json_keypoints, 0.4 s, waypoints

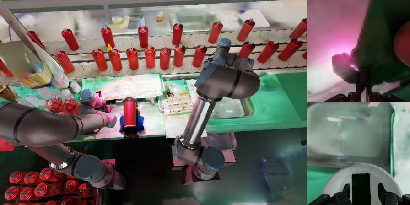R 604 -498 71, -15 -1 -99, -9 100 1, 53. L 426 306 18, 23 -8 -97, 42 91 3, 11. Camera -171 -8 1072, 52 -2 -86, -6 -100 -1
{"right": {"points": [621.4, -496.8, 190.1, 607.1, -533.8, 71.2, 600.6, -461.5, 71.7]}, "left": {"points": [398.1, 315.4, 134.1, 432.4, 319.7, 18.1, 419.2, 291.6, 17.3]}}

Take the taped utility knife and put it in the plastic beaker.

{"right": {"points": [617.9, -491.5, 219.5, 604.2, -525.6, 99.5, 598.2, -452.8, 101.8]}, "left": {"points": [389.3, 299.5, 159.5, 417.3, 313.6, 43.3, 409.8, 295.0, 40.9]}}
